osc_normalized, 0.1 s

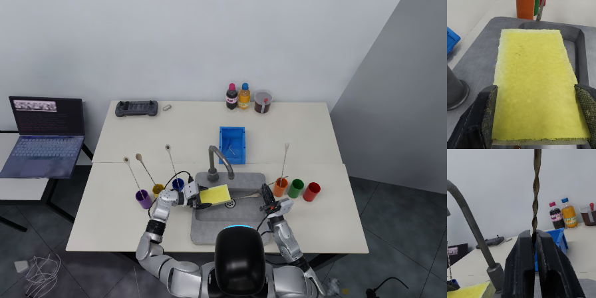R 318 -111 208, 91 32 27, 40 -85 -34, 5. L 316 96 118, 22 -90 -38, -97 -24 -1, 58. Camera -86 32 1086, 54 1 -84, 0 -100 -1

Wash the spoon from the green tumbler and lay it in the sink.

[0.015, 0.002, -0.002, -0.269, -0.067, -0.047, 1.00, 0.002, 0.003, 0.001, 0.000, 0.000, 0.000, 0.16]
